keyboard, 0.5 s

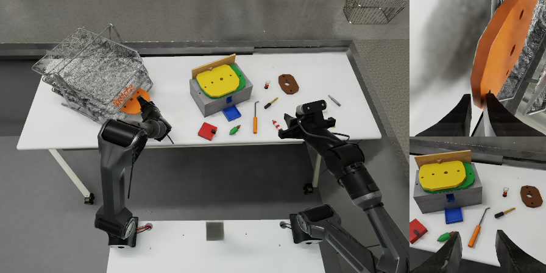R 265 610 408, -22 48 85, 97 -1 26, 32. L -223 833 604, -38 47 80, -46 -84 27, 14. Camera 895, 1 87 49, 100 -1 0

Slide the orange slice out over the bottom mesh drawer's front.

L> d1 s1 x4
